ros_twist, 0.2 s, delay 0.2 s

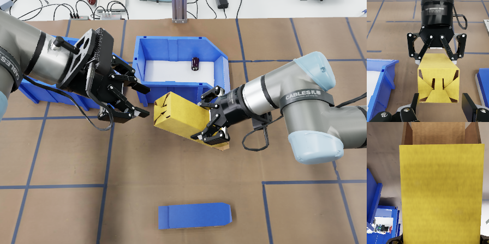R 427 -30 191, 0 70 -71, -100 0 0, 68. L 426 81 312, 0 -71 -71, -100 -1 1, 57. Camera 152 2 771, 44 -1 -90, -2 -100 0

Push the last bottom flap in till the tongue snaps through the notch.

right_twist: {linear: {x: 0.000, y: 0.000, z: 0.000}, angular: {x: 0.00, y: 0.00, z: 0.00}}
right_gripper: {position: 0.050}
left_twist: {linear: {x: 0.000, y: 0.000, z: 0.000}, angular: {x: 0.00, y: 0.00, z: 0.00}}
left_gripper: {position: 0.085}
